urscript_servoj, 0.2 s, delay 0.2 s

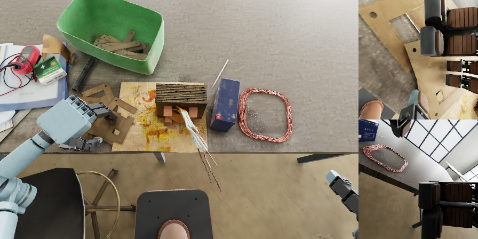R joints 89 -93 33 69 -97 -132 -37, 277 -422 177, 80 0 -60, 0 100 0, 145, tips -79 -43 124, -125 -204 91, -101 -217 86, -14 -82 62, 5 -92 53. L joints -92 -97 -119 64 -89 -69 -62, 466 210 20, -7 -10 -99, 93 -36 -3, 53, tips -74 74 108, -81 136 115, -58 150 113, -12 83 61, 8 92 53. Camera 282 -20 562, 36 -4 -93, -4 -100 2
servoj([1.5479, -1.6185, 0.5720, 1.2114, -1.6893, -2.2966, -0.6413]) # right
rq_move(1) # right
set_thumb([-0.079, -0.043, 0.124]) # right
set_index([-0.125, -0.204, 0.091]) # right
set_middle([-0.101, -0.217, 0.086]) # right
set_ring([-0.014, -0.082, 0.062]) # right
set_little([0.005, -0.092, 0.053]) # right
servoj([-1.6116, -1.6907, -2.0828, 1.1170, -1.5595, -1.2024, -1.0879]) # left
rq_move(162) # left
set_thumb([-0.074, 0.074, 0.108]) # left
set_index([-0.081, 0.136, 0.115]) # left
set_middle([-0.058, 0.150, 0.113]) # left
set_ring([-0.012, 0.083, 0.061]) # left
set_little([0.008, 0.092, 0.053]) # left

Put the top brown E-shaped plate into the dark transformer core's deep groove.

servoj([-1.4737, -1.7486, -2.0898, 1.2888, -1.5717, -1.1953, -1.1131]) # left
rq_move(164) # left
set_middle([-0.059, 0.151, 0.113]) # left
